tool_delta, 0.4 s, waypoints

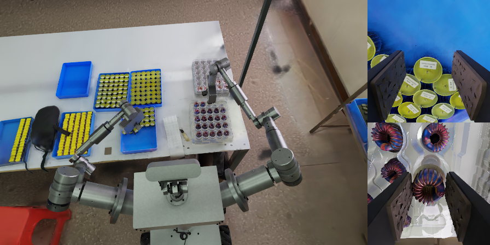R 146 1211 795, 2 100 0, -3 0 100, 29. L -321 1252 607, 1 100 0, -61 1 -79, 43. Camera 1315, -2 89 46, 100 2 0

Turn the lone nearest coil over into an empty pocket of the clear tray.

R501503512499500500495 L498498516500500500499
